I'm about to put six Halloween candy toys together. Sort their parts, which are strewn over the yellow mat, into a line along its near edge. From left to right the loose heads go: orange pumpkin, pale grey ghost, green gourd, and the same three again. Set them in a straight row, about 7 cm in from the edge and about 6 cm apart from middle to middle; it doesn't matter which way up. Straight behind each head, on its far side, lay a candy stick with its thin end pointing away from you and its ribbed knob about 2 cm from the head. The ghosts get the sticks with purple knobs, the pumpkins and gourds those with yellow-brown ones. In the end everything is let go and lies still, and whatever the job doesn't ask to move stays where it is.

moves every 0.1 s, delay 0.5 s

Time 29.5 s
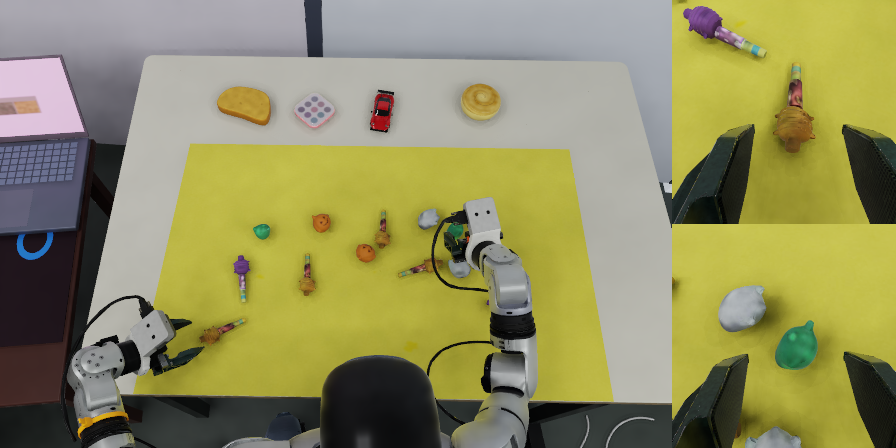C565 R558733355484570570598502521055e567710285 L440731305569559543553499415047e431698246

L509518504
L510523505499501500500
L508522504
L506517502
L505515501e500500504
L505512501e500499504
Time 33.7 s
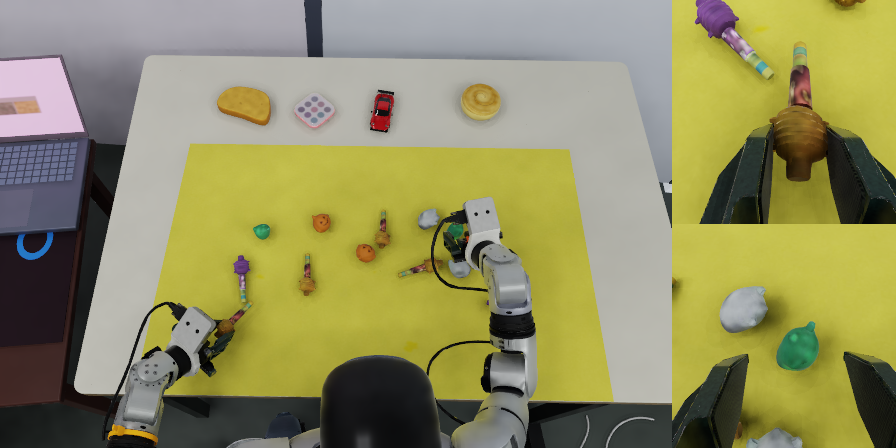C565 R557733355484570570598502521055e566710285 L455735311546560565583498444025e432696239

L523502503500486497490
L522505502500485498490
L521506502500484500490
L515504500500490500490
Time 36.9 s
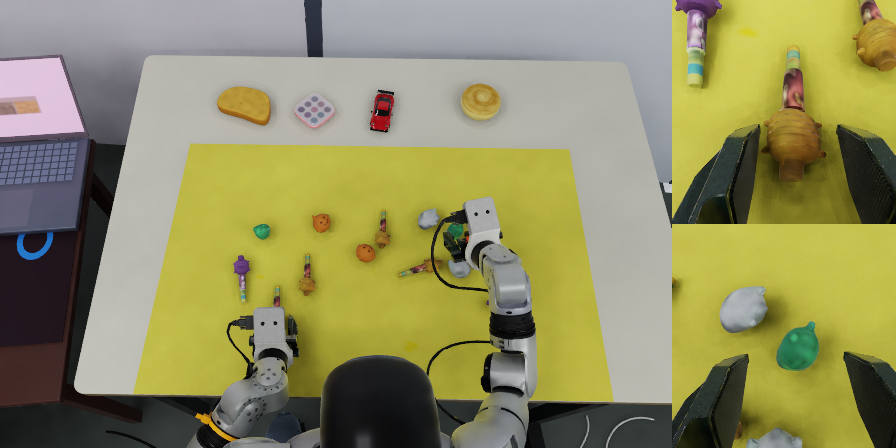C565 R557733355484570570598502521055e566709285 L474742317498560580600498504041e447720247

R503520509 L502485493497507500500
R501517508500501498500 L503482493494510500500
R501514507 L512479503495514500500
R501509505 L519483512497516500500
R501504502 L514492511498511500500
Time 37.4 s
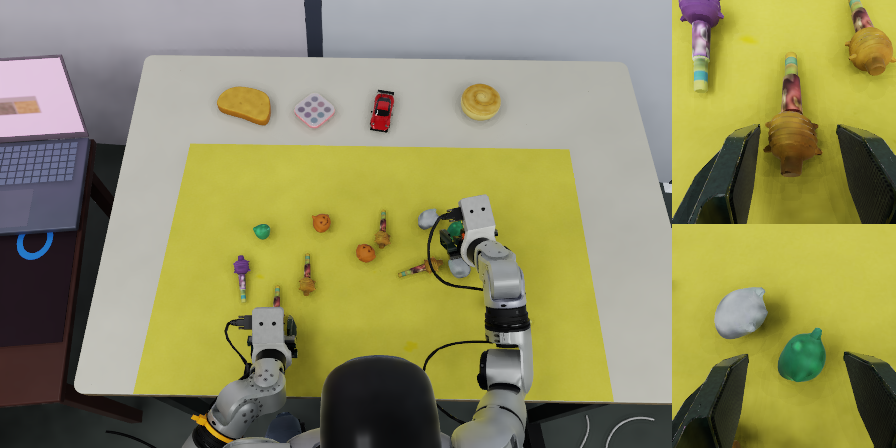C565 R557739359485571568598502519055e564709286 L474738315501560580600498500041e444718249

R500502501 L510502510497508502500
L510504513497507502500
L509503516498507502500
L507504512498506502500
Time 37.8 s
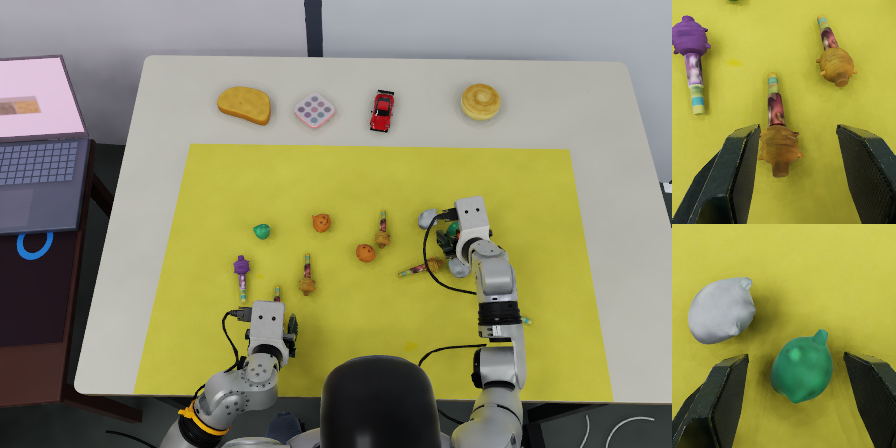C565 R557743360486572568598501519055e563709287 L478730317513561578599497485041e442715254

L505504510498504501505
L503502510498503502505
L502502509498503502500
L503502508497503501500
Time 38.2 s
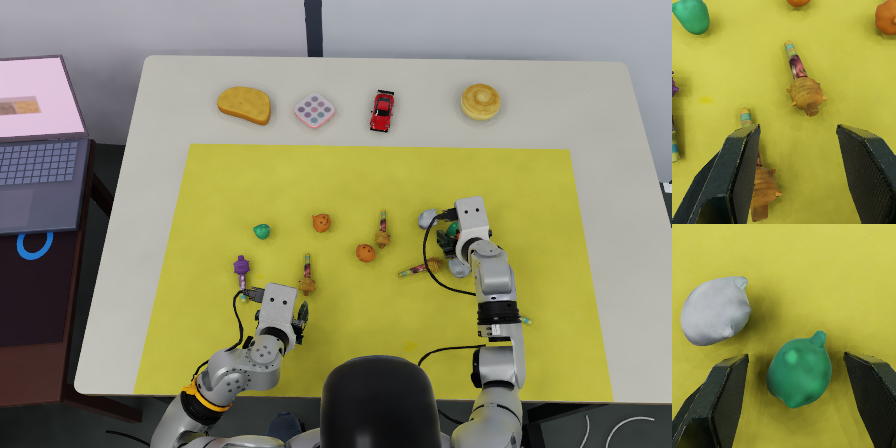C565 R557744361486572568598501519055e563709287 L482730322520563575597499475041e442713262

L502502508497502501500
L503501508498502501500
L502501506498502501500
R500501500500500500460 L500501504
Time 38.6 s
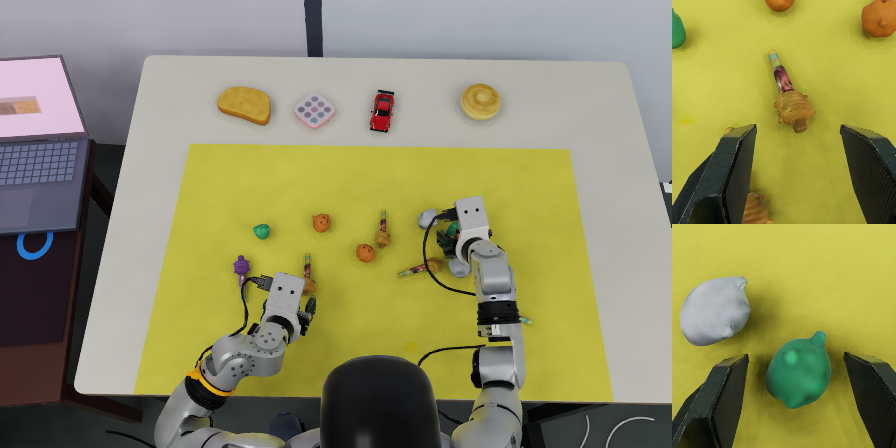C565 R557744361486572569598501519055e563709287 L485731325524565572595499469045e443713267

R500500501500500500460 L498500503
R500500500500500500460 L498499502
R500501500499500500470 L498499502
R500500500500500500470 L498499502
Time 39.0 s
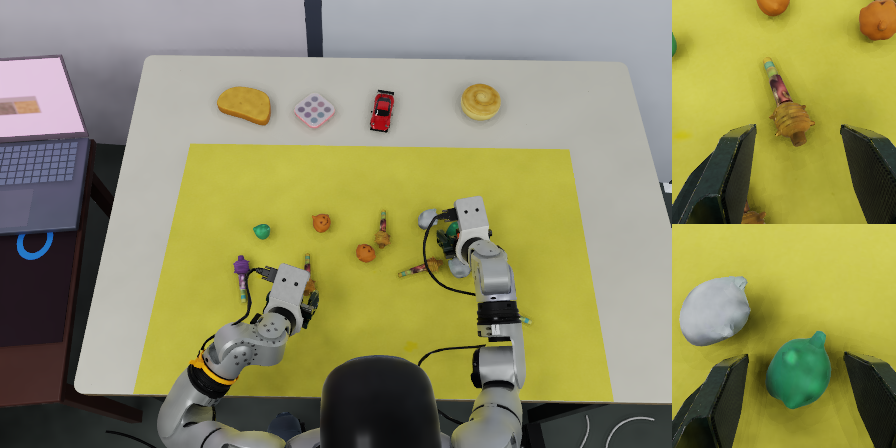C565 R557744361487572569598501519055e563709287 L486731327526567570594499466045e444712270

R500501500499500500470 L498498502
L499498502
L499499501
hold
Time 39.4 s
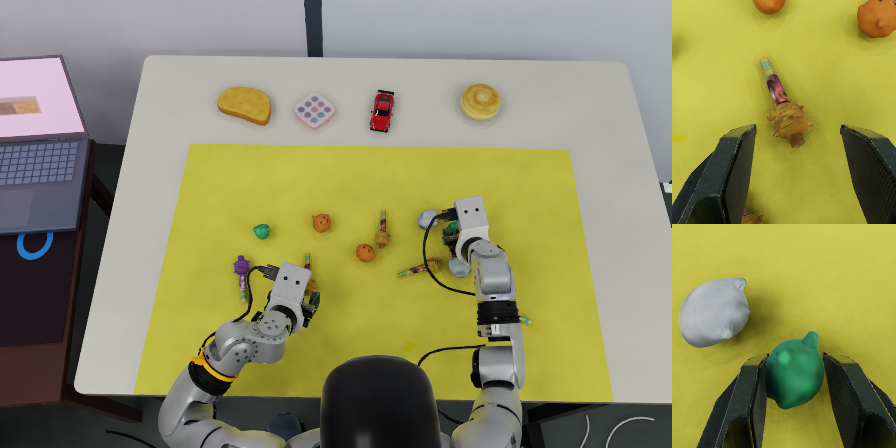C565 R557744361487571569598500519031e562709287 L486731327526567569594499466045e444712271

hold
hold
hold
R500486499500497500490
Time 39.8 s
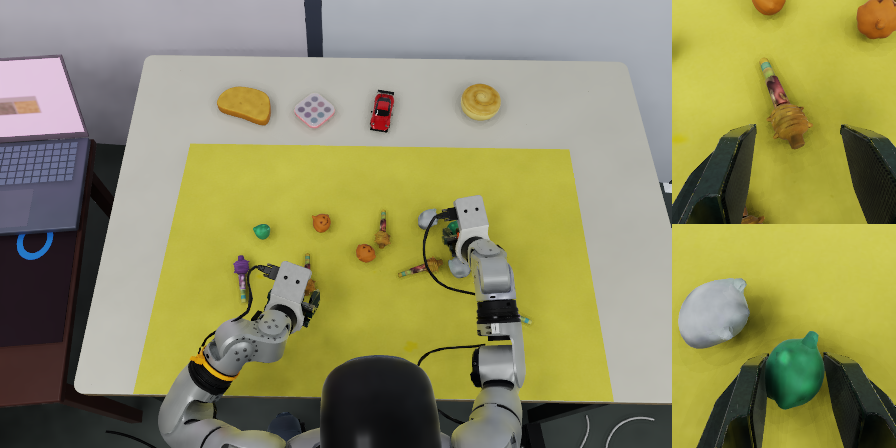C565 R557744361487572568598500519031e563709288 L486731327526567569594499466045e444711271

R500472499501495500490
R496462488502490501490
R490460477503485502490
R487473466503483502490
R485486460503484503490
R486491466503487503490
R488489467504488503490
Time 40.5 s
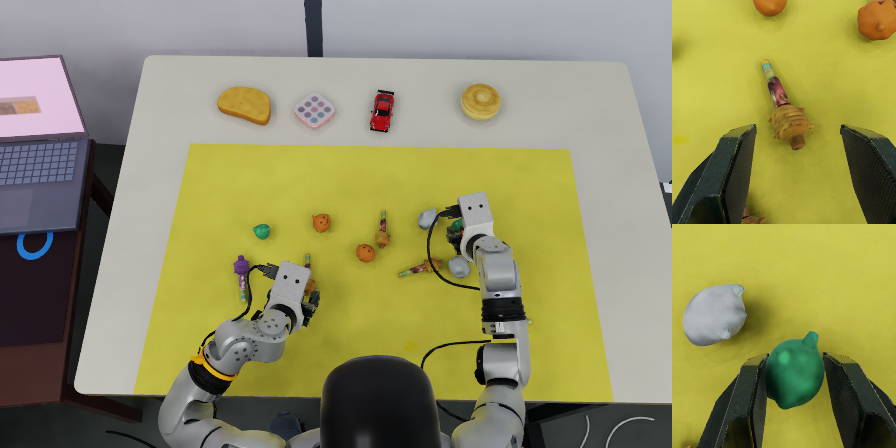C565 R558737360484572567597500523031e566708286 L486731327526567570594499466045e444711271

R490492465504489502490
R491495460503488502490
R493493475503492501490
R494492476503492501490
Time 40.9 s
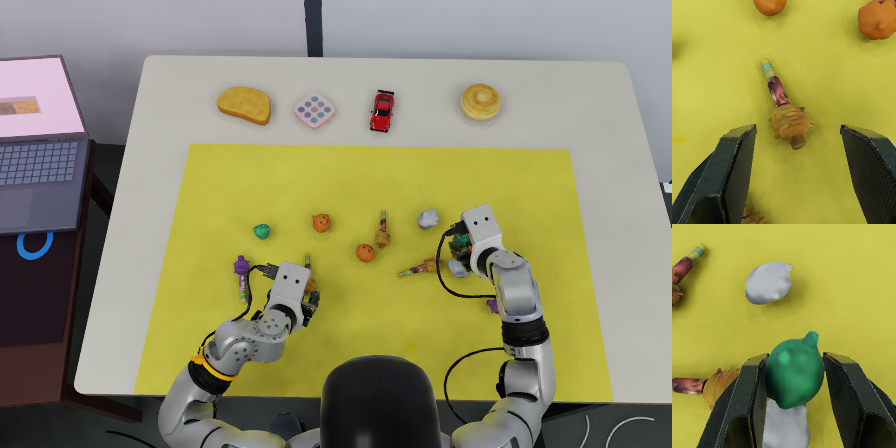C565 R555732347471571564591501540031e573708279 L486731327526567569594499466045e444711271

R493494470502492501490
R494497460502491501490
R495494474503493501490e510495475
R495493475502493501490e511491476
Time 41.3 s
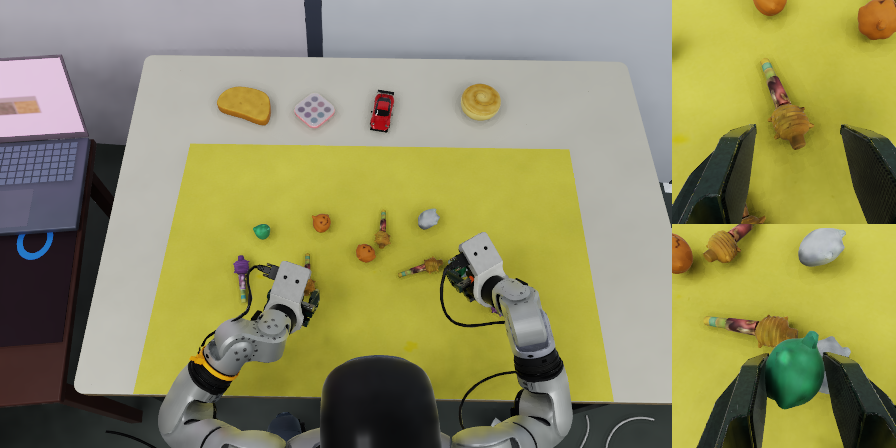C565 R552731334462570561585501552031e578711270 L486731327526567569594499466045e444711271

R493494470500491502490
R492497461498490502490
R492499462500489502490
R492501464501489502490
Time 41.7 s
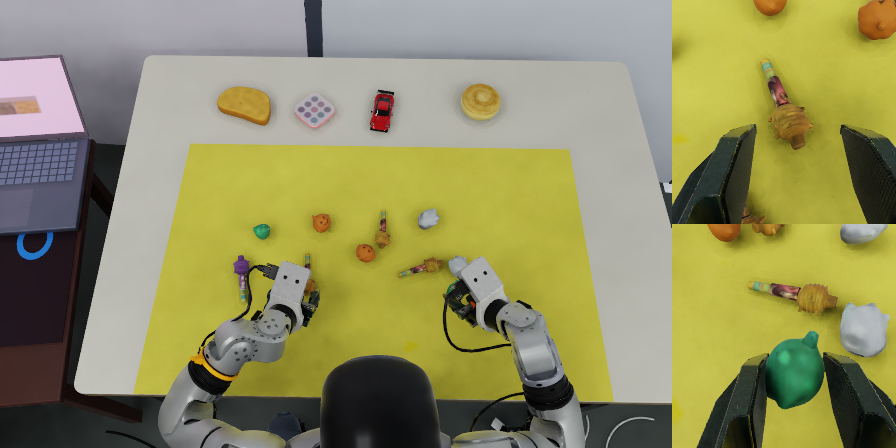C565 R550731322455569556579502561031e581710260 L486731327526567569594499466045e444711271

R495500476502492502490
R498506486503494500490
R499513490503496499490
R500518490502496498490
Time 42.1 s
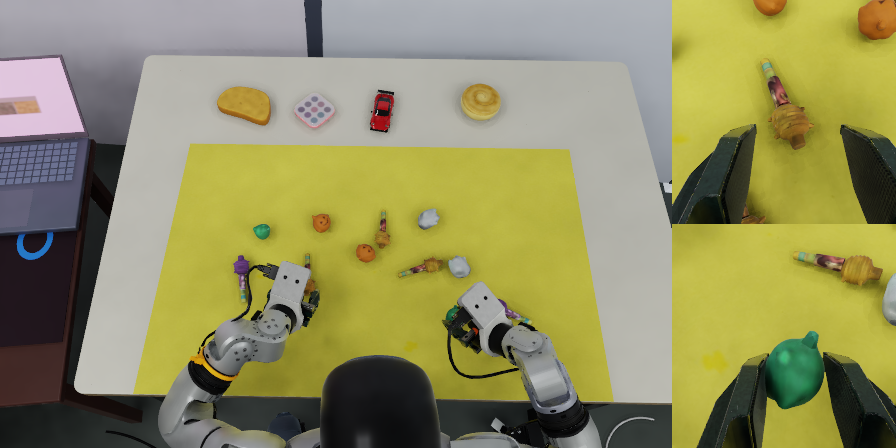C565 R548731310448570549572505569031e584708251 L486731327526567569594499466045e444711271

R501516492501497498490e500492487
R501514495e502493492
R502512497500500498490
R502511499
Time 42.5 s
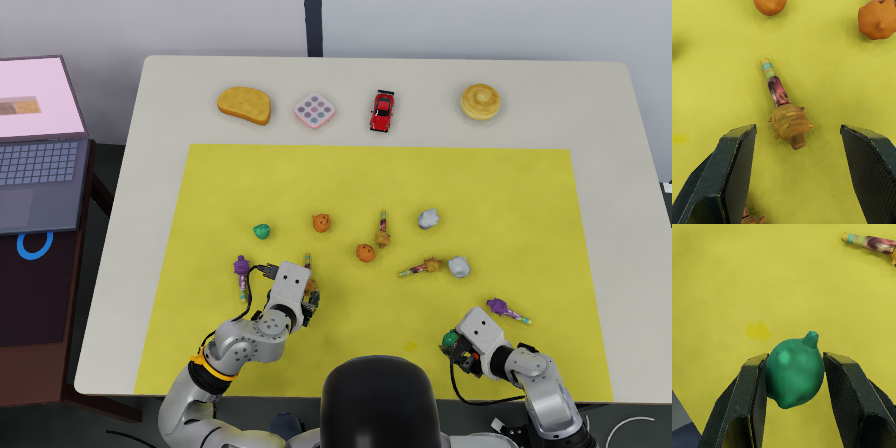C565 R546734303443569545566505575031e584706242 L486731327526567569594499466045e444711271

R503511498
R503510497500501499490
R503508497
R503506498500502499490
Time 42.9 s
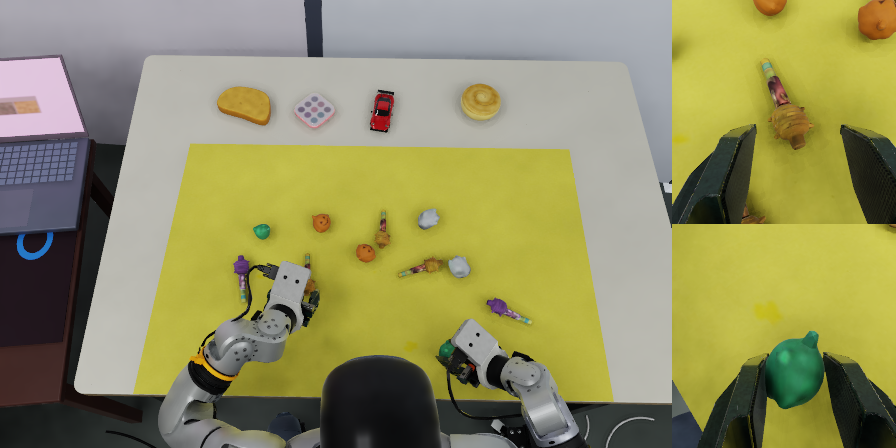C565 R545739301442569543563503578031e584705239 L486731327526567569594499466045e444711271

R503505498
R502504498
R502503498e503495499
R503503498e503494499
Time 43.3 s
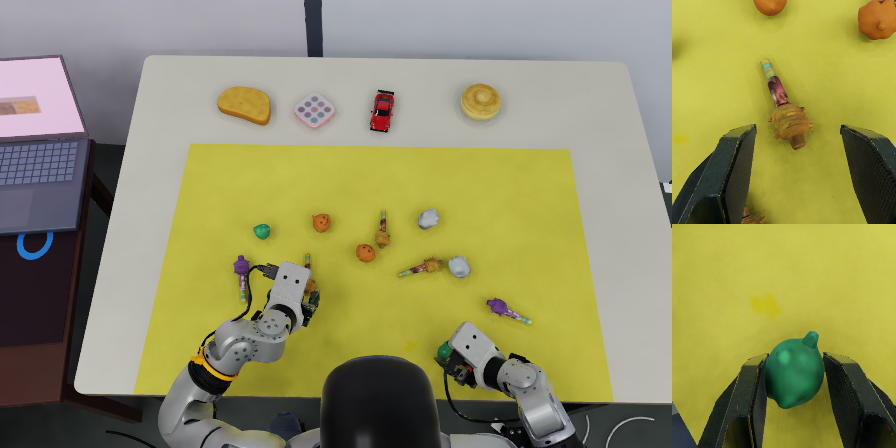C565 R546741301443570544563502578031e584705238 L486731327526567569594499466045e444711271

R502502497
R501502497
R501501499
R501501500
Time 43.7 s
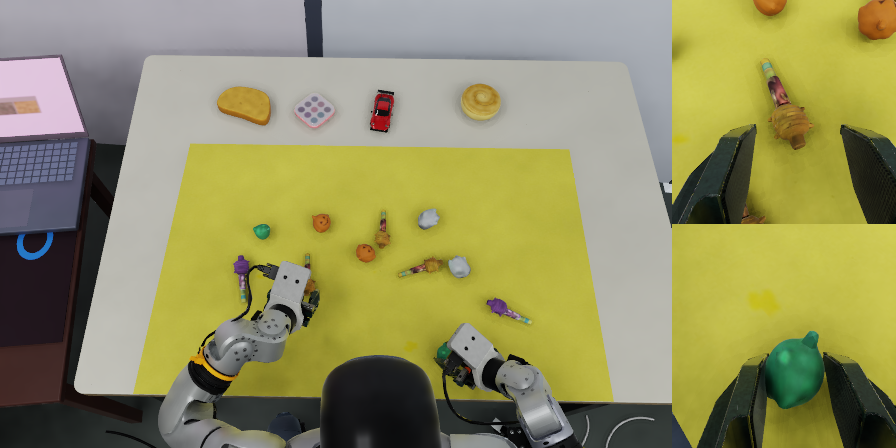C565 R546743301445570545563500577031e584705238 L486731327526567569594499466045e444711271

R501501500499500500516
R501501499499500499516
R500501499500500499513
hold
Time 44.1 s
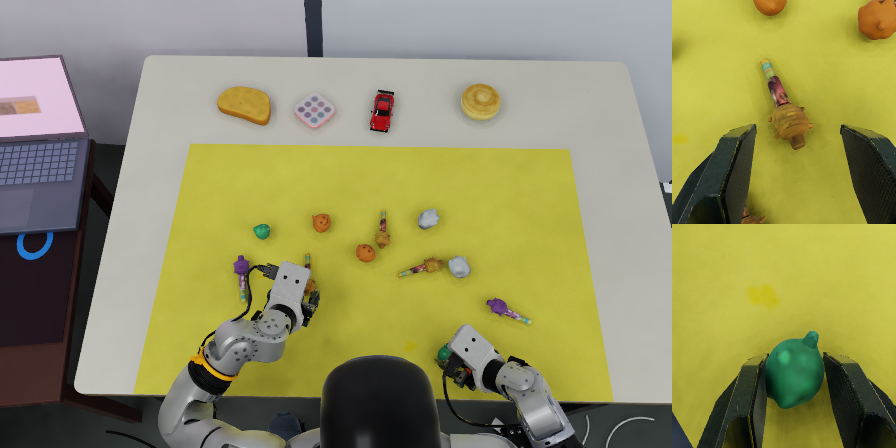C565 R546743300445570545564501577031e584704238 L486731327526567569594499466045e444711271

hold
hold
hold
hold
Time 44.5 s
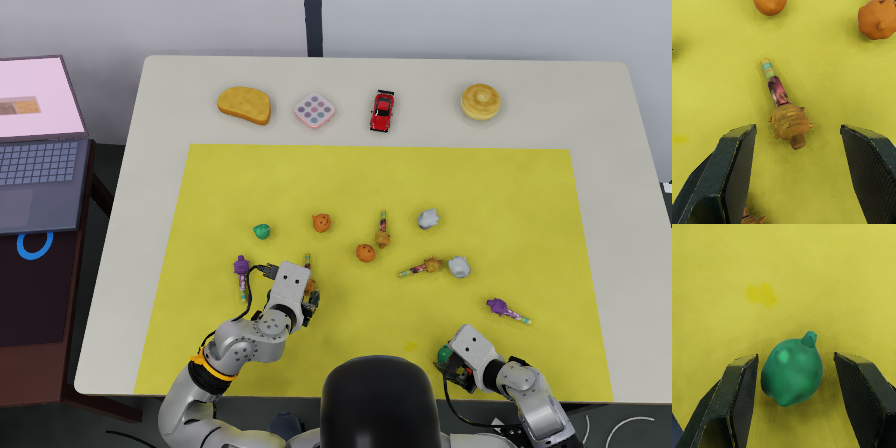C565 R547743300445571545564502577045e584704238 L486731327526567569594499466045e444711271

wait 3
R504490498498498501500 L502513507498499500500
R507480495496497502500 L503527514496499501500
R506480495496497502500 L502526514496498501500
R509476503498499501505 L501520510498499501500
R514471511499500499505 L502515507499499500500
R514472513 L502512507
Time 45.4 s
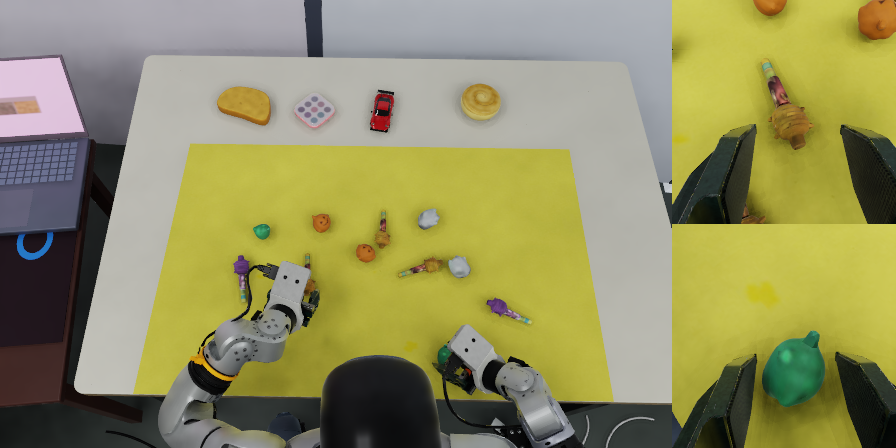C565 R547742300445571543563502578045e585702238 L486733328526568568594498466045e445712271

R514481523500503498505 L502509505
R514489532499504497500 L502506503
R511495525499503497500 L503504502
R511501524496503499500 L503502501
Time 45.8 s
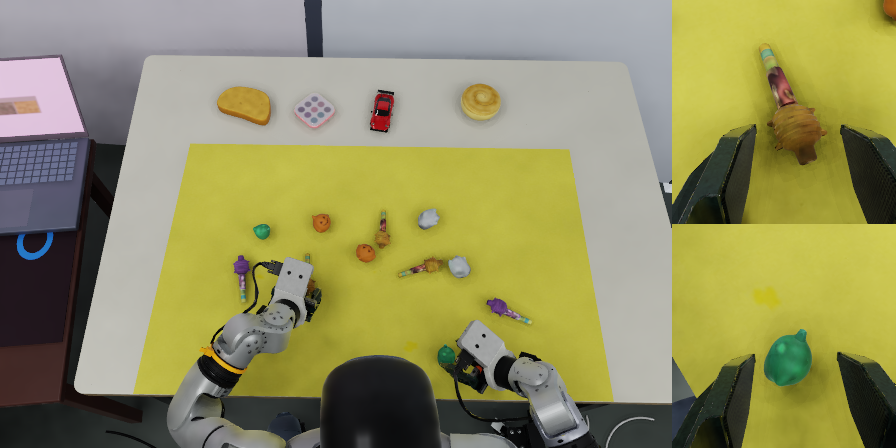C565 R550735300443572540561504579049e587699240 L486740331524571567595498468045e447714272

R512502530496502499500 L503501501
R510500526497502499500 L503500501
R511504525496502499500 L502501500
R512502530497502498500 L502500501
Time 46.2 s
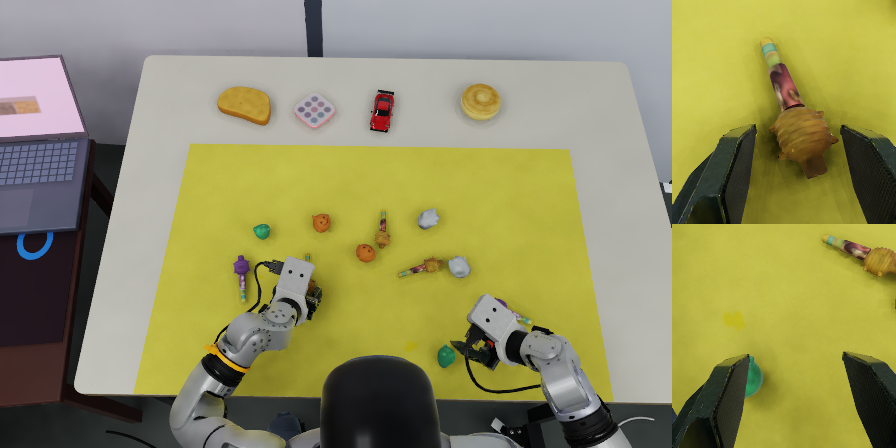C565 R553729310447574541562500579054e589696251 L486743332523571567595498468045e447714272

R512499528499502497500 L502500501
R513503523497502497500 L501500500499501500460
R511503522497502498500 L501499500500501500460
R510499526 L501500500499500500468
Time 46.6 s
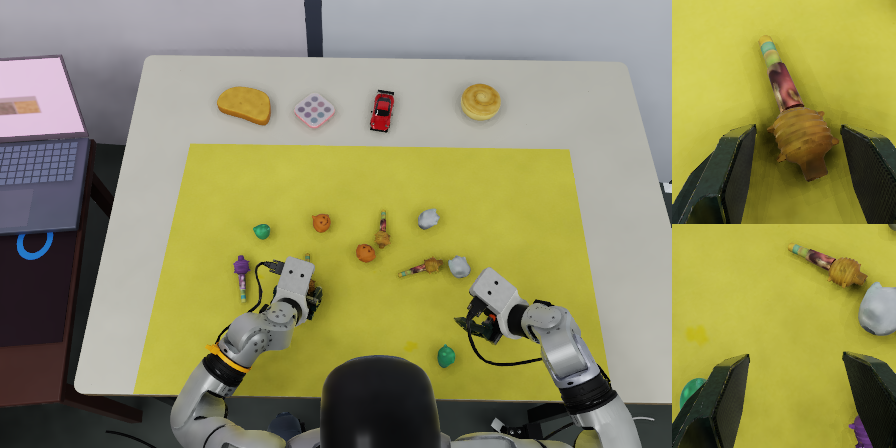C565 R555729318447575539562503579054e589694259 L487743332523571566595498468045e448714272

R510501519 L500500500500500501473
R509501516499502498500 L500500500500500500473
R506500514 L500500500500500500473
R505500513
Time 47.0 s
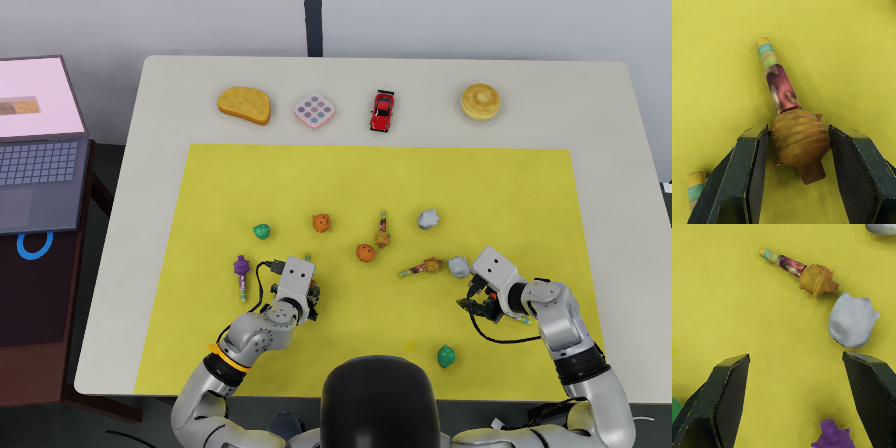C565 R557729328449577538562502579054e588693267 L487743333524571567595498468028e448714272

R505499512
R504498513
R503497513502501499500
R504497512
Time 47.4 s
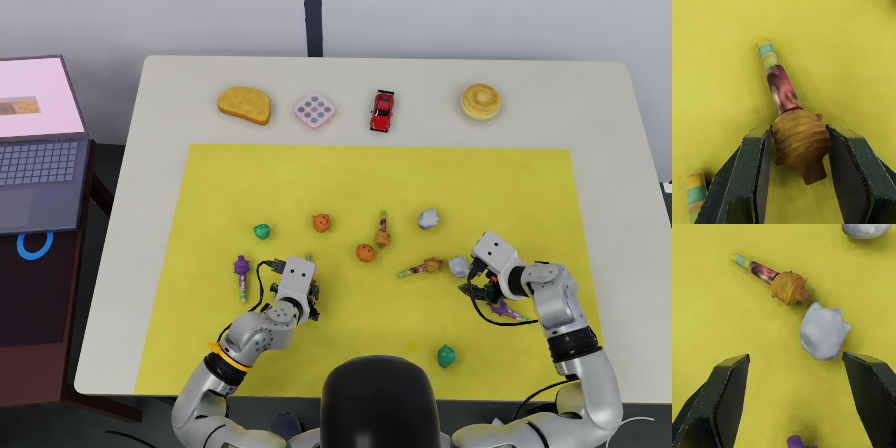C565 R559731333451579536563504578054e585694273 L487743333524571566595498468028e448714272

R504495510
R503494507
R502493506
R501492505
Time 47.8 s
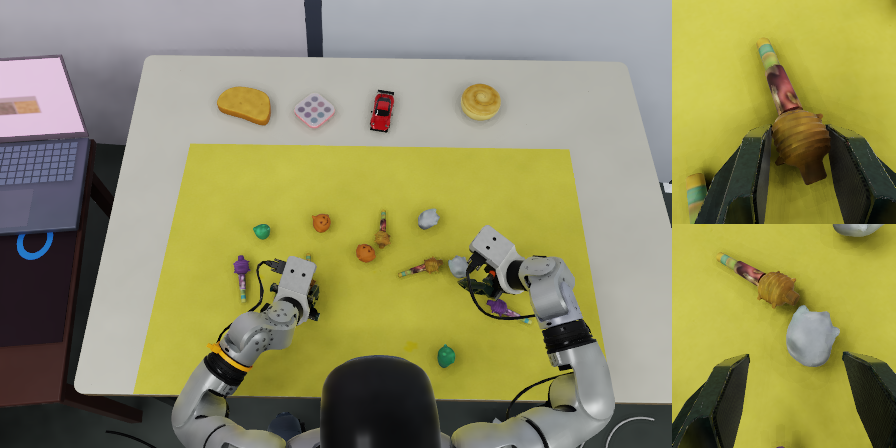C565 R559733336451580535563504578054e584695275 L487743333524571566595498468028e448714272

R501492505
R501492505
R502493505
R502495503
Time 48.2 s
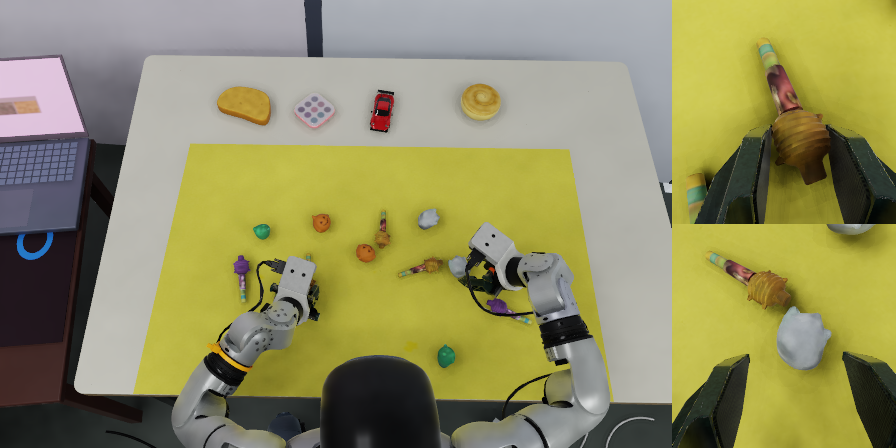C565 R560734337452580535563503578054e583695276 L487743333524571566595498468028e448714272

R501497502
hold
hold
hold
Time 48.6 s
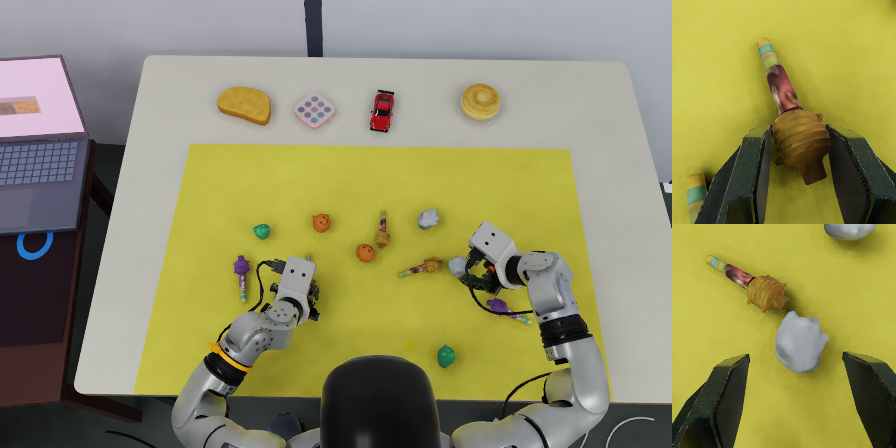C565 R559733337452580536563503578054e583695277 L487743333524571566595498468028e448714272

L501489499
L502477498501502500490
L512474487501503499490
L520477478501504498490
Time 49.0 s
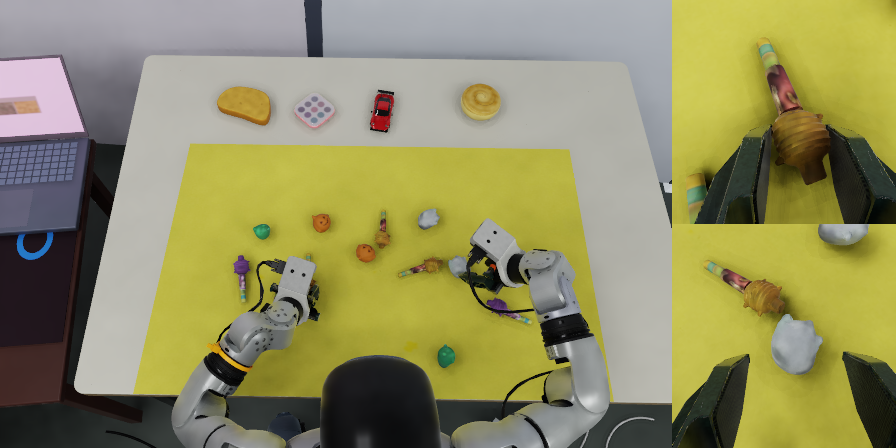C565 R560733338452580537563502577054e583694277 L487743333524571566595498468028e448714273

L519485480501503498490
L521494477501503499490
L523501474501503499490
L526503472500504499490
L517501482
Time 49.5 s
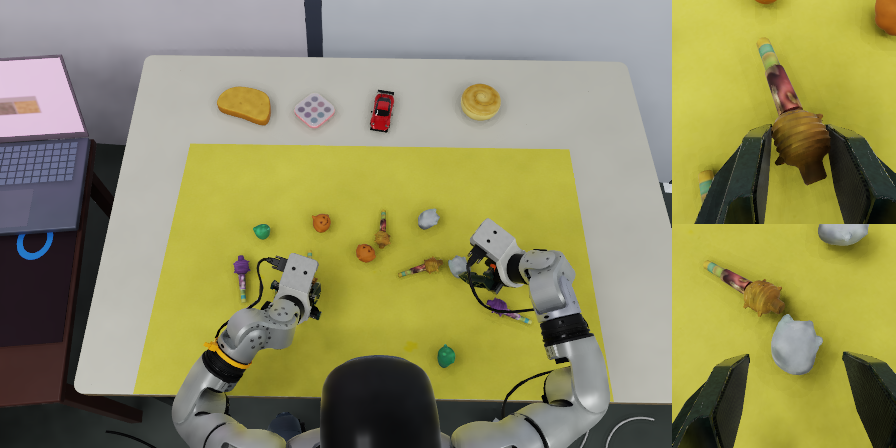C565 R560732338452580537563502577054e583694277 L490736330525570567594498466028e449714274

L513507486
L511512488
L511513489499501501490
L509510492
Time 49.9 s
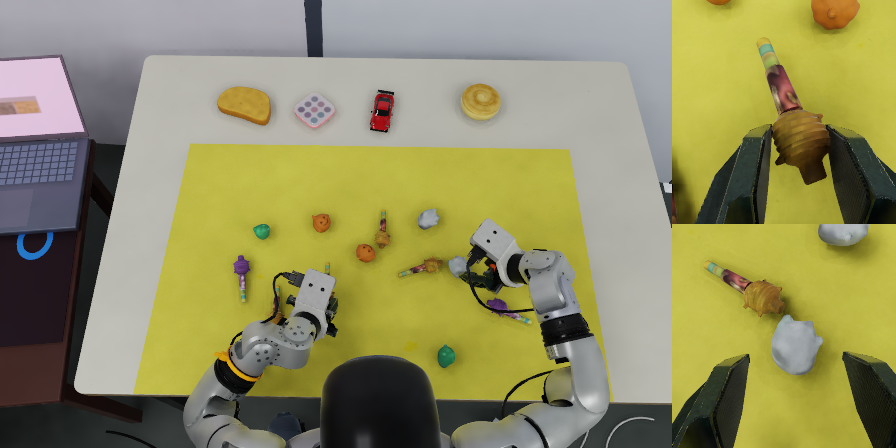C565 R560732338452580537563502577054e583694277 L498734322528568567593498463028e452717272

L507509492
L504507494
L504506497
L504507498499501500490
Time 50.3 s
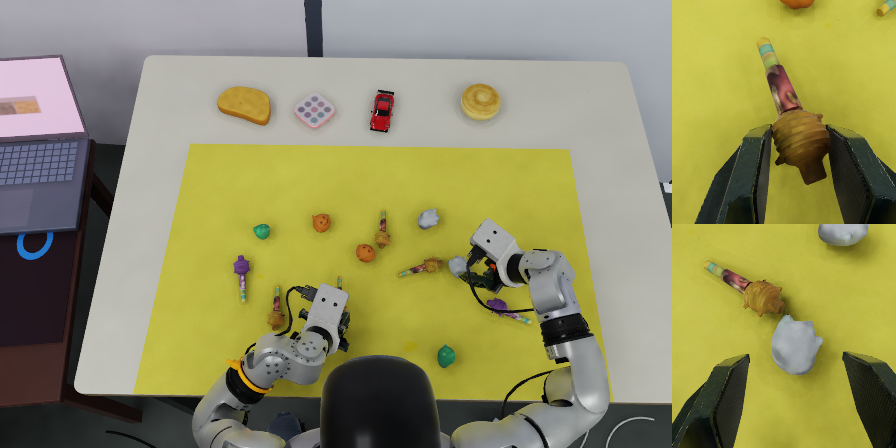C565 R560732338452580537563502577054e583694277 L502737318529569566592498462028e455720270

L503509498
L502509497
L502506498
L502503498499500500490
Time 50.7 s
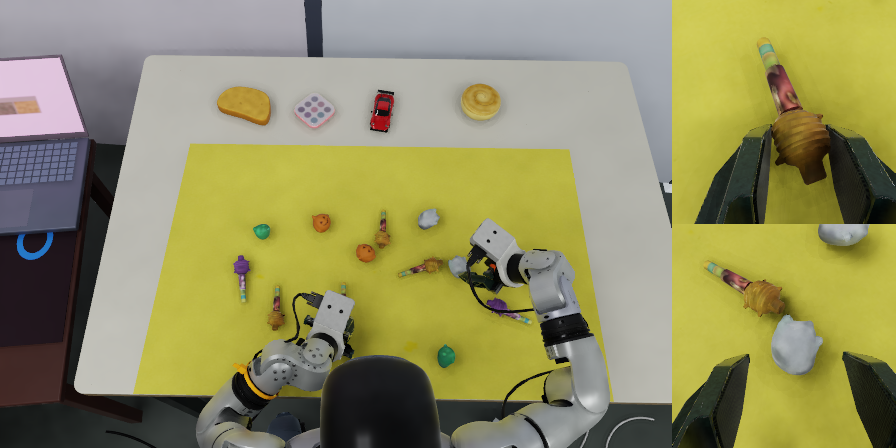C565 R560732338452580537563502577054e583694277 L503739317529570566592499461028e456721269

L502503498
L502503497
L502503498
L502502498
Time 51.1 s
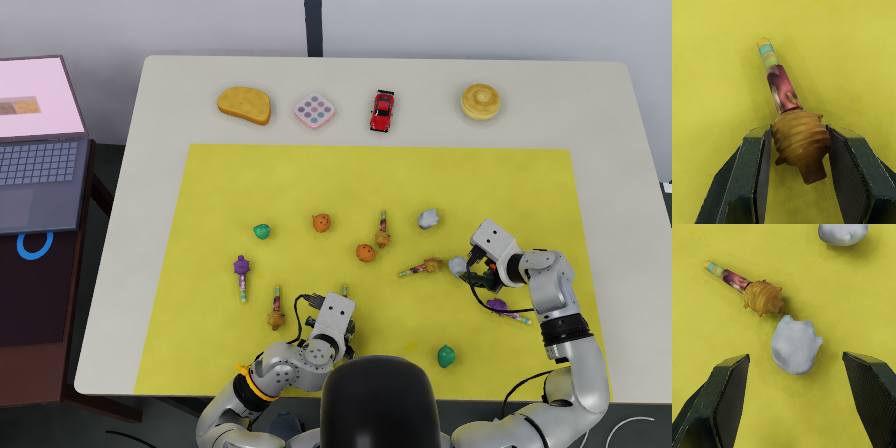C565 R560732338452580537563502577054e583694277 L504741316529570565592499461028e456722268

L501502499
L500502499
L500502499
L501502500
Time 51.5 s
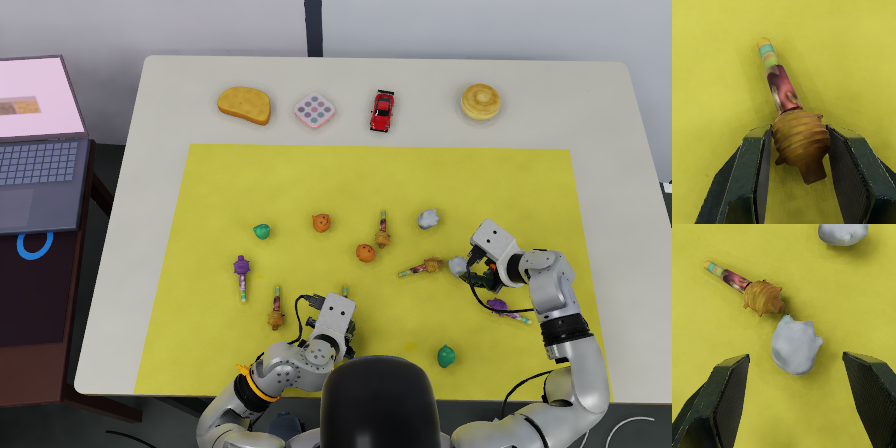C565 R560732338452580537563502577054e583694277 L504742316528571565592499461028e456722268

L501501500499500500515
L500501500499500500515
L500500499500500500512
hold
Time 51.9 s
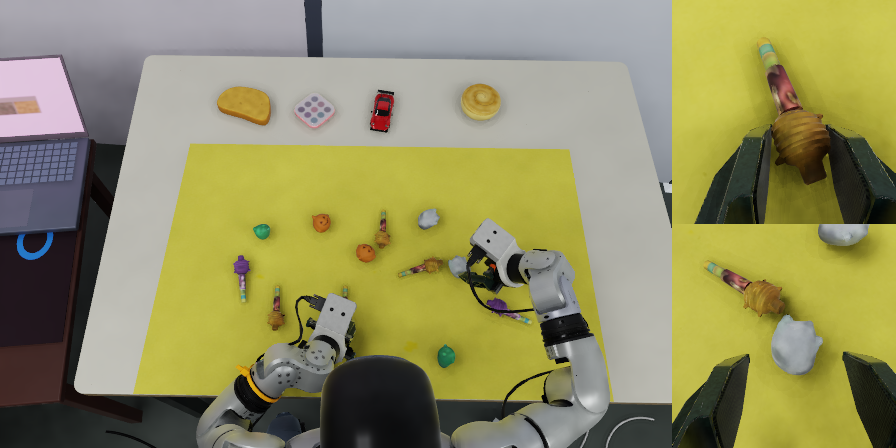C565 R560732338452580537563502577054e583694277 L504742316528571565592499461028e456722268

hold
hold
hold
hold
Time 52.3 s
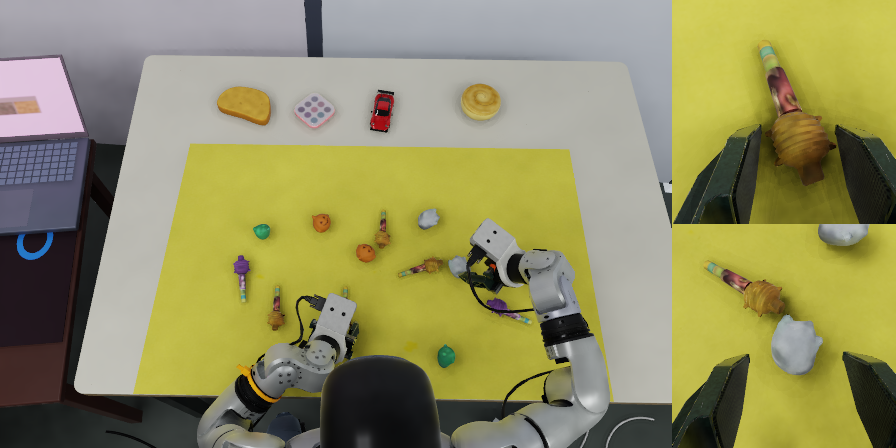C565 R560732338452580537563502577054e583694277 L504743316528571565592499461041e456722268

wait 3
R496514504 L498488496500501498500
R492527508 L497477492501503496500
R493529509500501499500 L502471504502505494506
R496524505 L506472520502506493506
R498516503 L507478525501505494500
R498512502 L507490529497504496506
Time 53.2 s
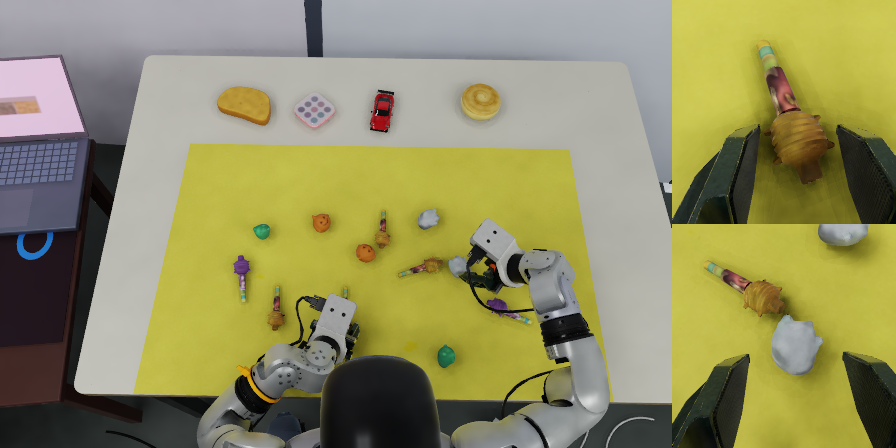C565 R559733338451579537563502578054e582695277 L504742316528570565592499462041e456721269

R498510500 L509496533495503497506
R498507500 L507500531494502499500
R498505500 L505502529495501499500
R499505499 L504502527497501499500
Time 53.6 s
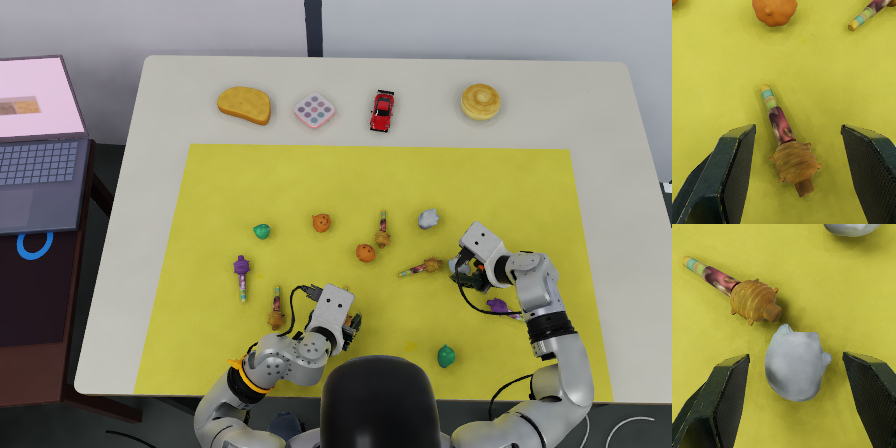C565 R557741341452579538564502577054e580699279 L506731321538565565589493455047e456718275

R498504499 L504502525498501499500
R498503499 L503501520
R498503499 L503499517499500499500
R499503499 L503498515
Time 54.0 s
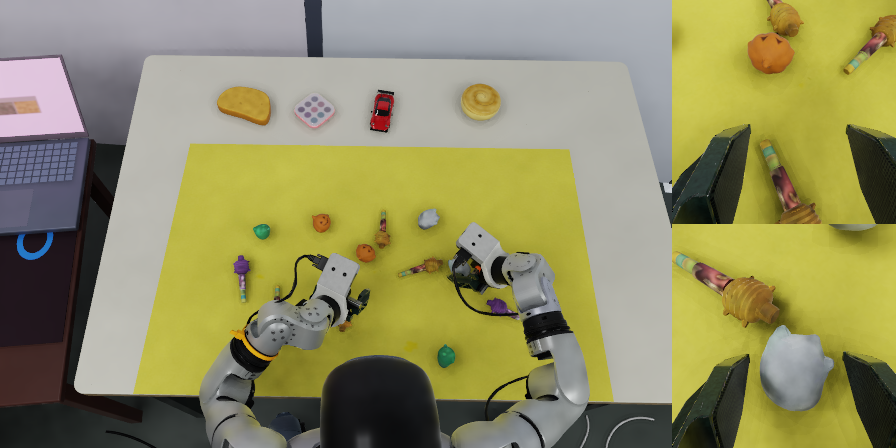C565 R557743341453580538564502577054e579700279 L509730330543568560587488452051e458714282

L502497514500499498500
L502497513
L501497513500500499500
L502496512
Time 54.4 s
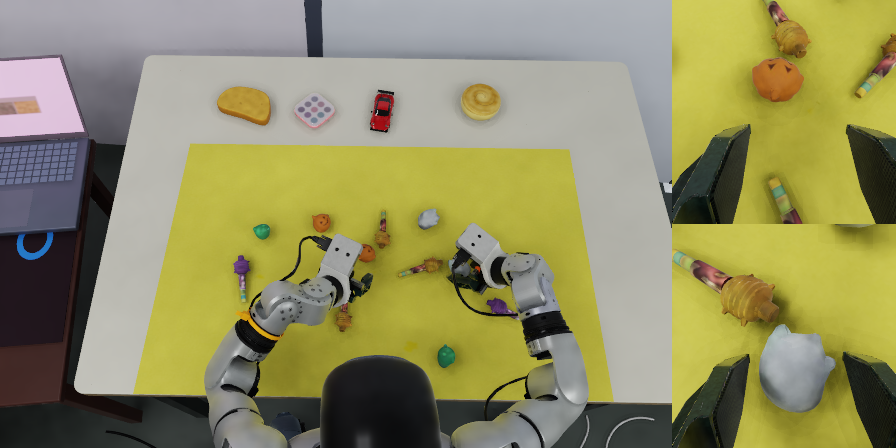C565 R556743341452580537564502577054e579700280 L510731337545569557586486450051e459711286

L501496512
L501496510500499499500
R500500500500500500460 L500496508
R500500500500500500460 L500495505
